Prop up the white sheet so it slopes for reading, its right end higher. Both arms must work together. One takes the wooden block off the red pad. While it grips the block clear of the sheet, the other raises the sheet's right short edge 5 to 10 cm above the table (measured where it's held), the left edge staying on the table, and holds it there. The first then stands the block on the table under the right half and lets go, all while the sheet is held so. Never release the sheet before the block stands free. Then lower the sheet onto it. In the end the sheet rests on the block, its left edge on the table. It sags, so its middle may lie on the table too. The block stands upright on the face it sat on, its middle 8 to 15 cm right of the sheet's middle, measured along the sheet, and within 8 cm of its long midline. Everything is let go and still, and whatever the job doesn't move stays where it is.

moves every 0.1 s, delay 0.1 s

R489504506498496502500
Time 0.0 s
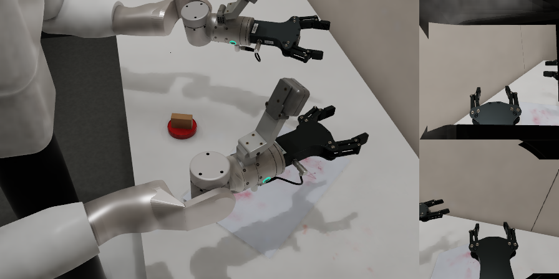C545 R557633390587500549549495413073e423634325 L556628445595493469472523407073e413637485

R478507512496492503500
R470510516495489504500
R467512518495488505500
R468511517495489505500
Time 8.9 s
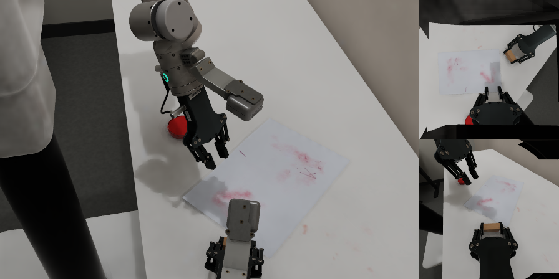C545 R511671357513551585599501485044e429603289 L502654388533591474437500422028e464595482

hold
hold
hold
hold
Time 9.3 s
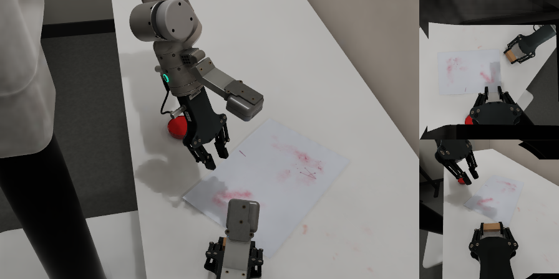C545 R510671357513551585599501485044e429603289 L502654388533591474437500422028e464595481

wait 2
L501510493
L501519486
L499527480
L499530478e504506479
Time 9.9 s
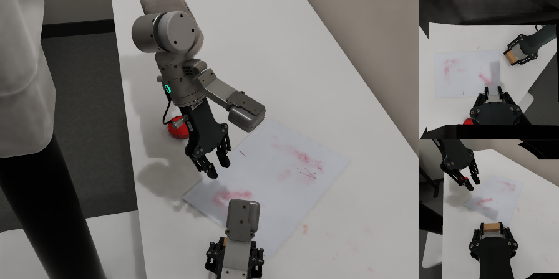C545 R511671357513551585599500485044e429603289 L504660384533591474438500422028e465596478

L499528480e504503481
L500528483
L501530482
L498523487
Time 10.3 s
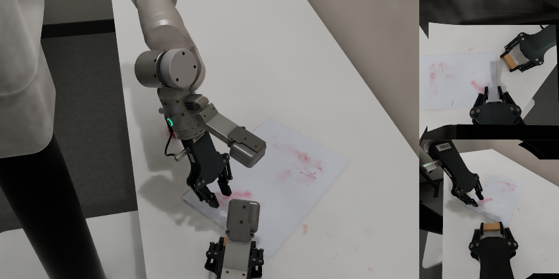C545 R511671357513551585599500485044e429603289 L504672377533591474437500422028e465599471

L498519494
L499520497
L498517498500500500492
L498510498500500499492
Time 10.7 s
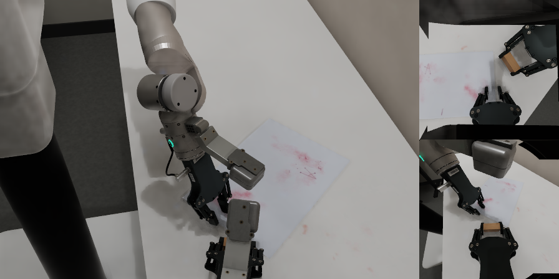C545 R511671357513551585599500485044e429603289 L504679376533591474438500422026e464602468

L499505498500500499488
L498504498500501500492
L497504498500501501482
L497504499500501501485e496508499
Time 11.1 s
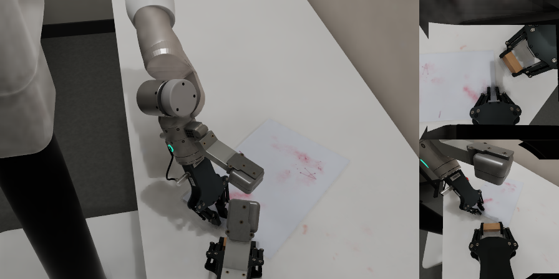C545 R511671357513551585599500485044e429603289 L504680375534590473438500422009e464604468

L498503500501500500492e496508499
L498502500500499501492
L498496501500500501492
L499490502
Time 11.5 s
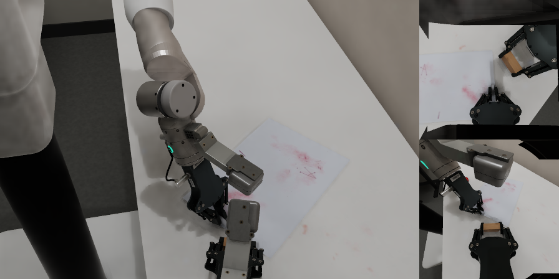C545 R511671357513551585599500485044e429603289 L504680375533591474438500422009e463605468

L502480503
L505473503
L507470505497500501492
L508470507495500503492
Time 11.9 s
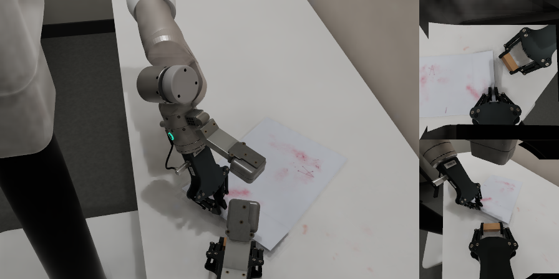C545 R511671357513551585599500485044e429603289 L504672377531591472437498422009e464601471

L510470509493500505492
L510469509491500506492
L508480507495499503492
L504492503
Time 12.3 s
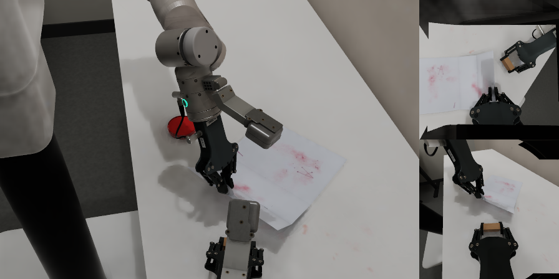C545 R511671357513551585599500485044e429603289 L507663380525590465438487423009e464598477

L499499498
L500499498
L500499498
hold
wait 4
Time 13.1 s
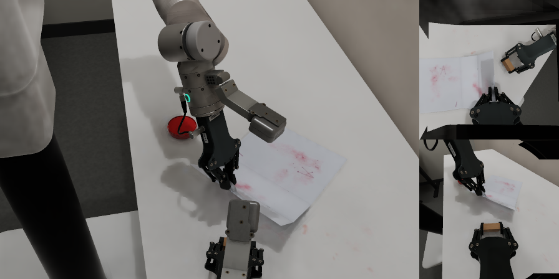C545 R511671357513551585599500485044e429603289 L507661380525590464438487422009e464597477

hold
R501501509
R502502519
R502503531
R502503536
R501501526
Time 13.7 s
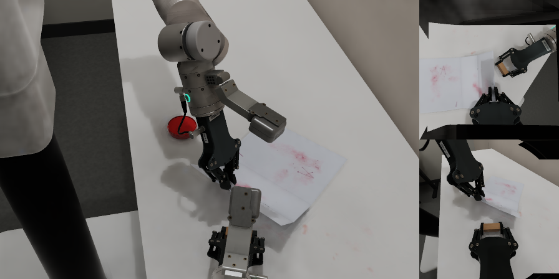C545 R512673365513551585599500484044e430605291 L508661380525590464438487422009e464597477

R501501526501500500490
R503503531
R500502526
R501503521
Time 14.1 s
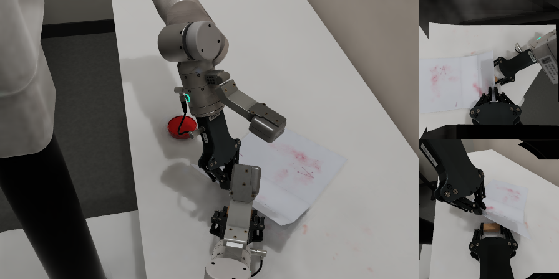C545 R513673376514550585599500484044e432610294 L508661380525590464438487422009e464597477

R502507521
R500507516
R500506506
R500505500500500500518
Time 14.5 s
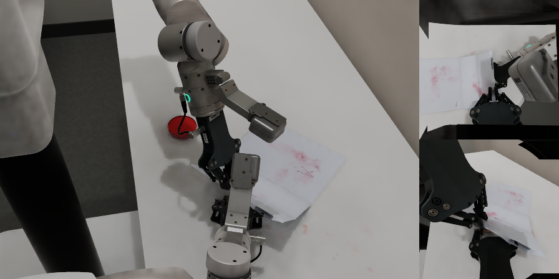C545 R513676382514550586599500484044e433613297 L508661380525590464438487422009e464597477

R500502501500500499518
R499500498500500500517
R498499496
R496498487
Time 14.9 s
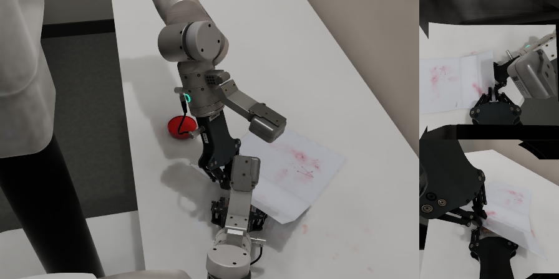C545 R513676381514550585599500484061e433613297 L508661380525590464438487422009e464597477

R496497479
R495494471
R494490467
R495492474
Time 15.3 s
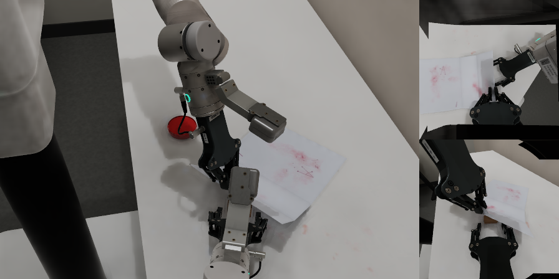C545 R512674373514550586599500484062e431609293 L508661380525590464438487422009e464597477

R494485472
R492475465
R494476466
R494483476
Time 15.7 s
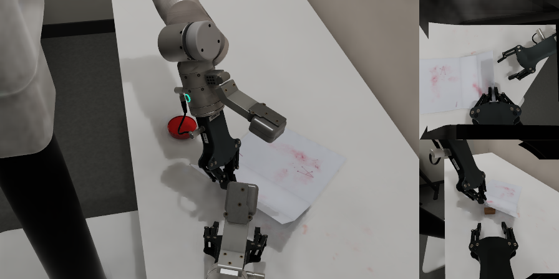C545 R510665358514550586599500484062e428599287 L508661380525590464438487422009e464597477

R496492489
R498498497
R498500501
R498500501
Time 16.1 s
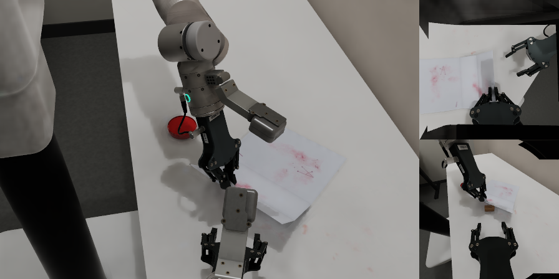C545 R509663356514550586599500484062e427595285 L508661380525590464438487422009e464598477

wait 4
L498505498
L496510496
L493516493501501499492
L492519492
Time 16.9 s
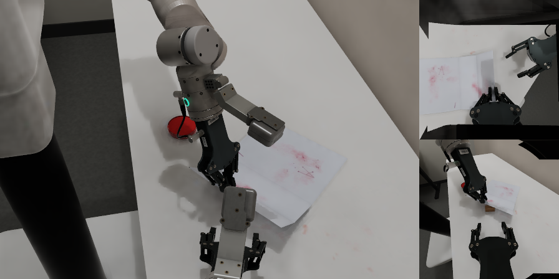C545 R509663356514550586599500484062e427595285 L507664379526590465438488422009e464599476

L492521493506500496492
L494520495510500492492
L494514495507501495492
L495510497
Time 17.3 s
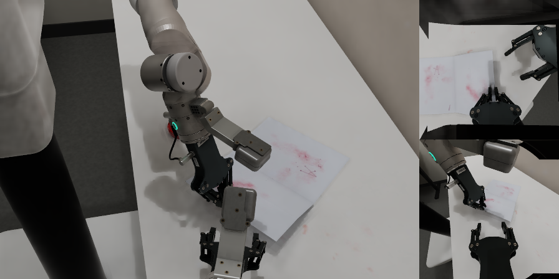C545 R509663356514550586599500484062e427595285 L505671376533590473437499422009e464601471

L500505501501500500514
L499501500500500500509
L500496500500500500512
L499492500
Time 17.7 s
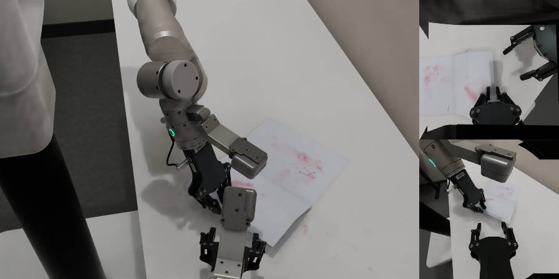C545 R509663356514550586599500484062e427595285 L505672376533591474437500422019e465601470

L500479502500500500507
L500468504500500500505
L501460513
L499458521
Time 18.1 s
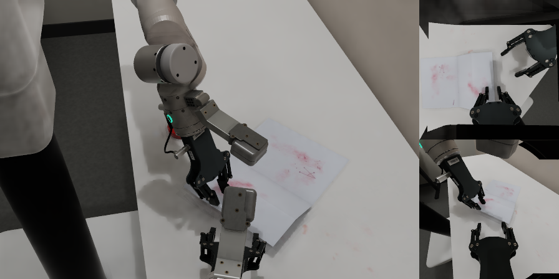C545 R509663356514550586599500484062e427595285 L504661378532591474437500422026e466597472

L499465520e504470523
L500474515e504469518
L501487509
L501496504
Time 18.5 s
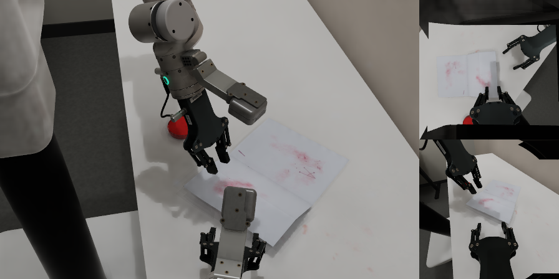C545 R509663356514550586599500484062e427595285 L503651384533591473437500422026e467589478

L498501501
L498501501
hold
hold
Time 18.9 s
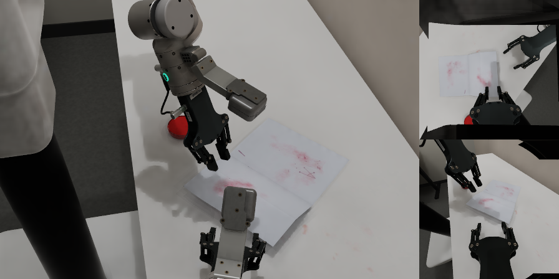C545 R509663356514550586599500484062e427595285 L503651384533591474437500422026e467588479

hold
hold
hold
hold
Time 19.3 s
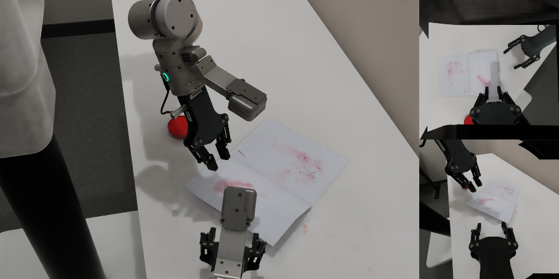C545 R509663356514550586599500484062e427595285 L503651384533591474437500422026e467588479

hold
hold
hold
hold
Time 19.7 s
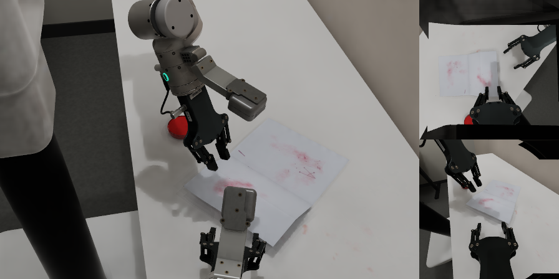C545 R509663356514550586599500484062e427595285 L503651384533591474437500422026e467588479

hold
hold
hold
hold
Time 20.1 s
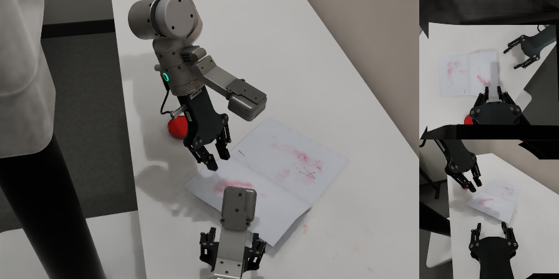C545 R509663356514550586599500484062e427595285 L503651384533591474437500422026e467588479

done
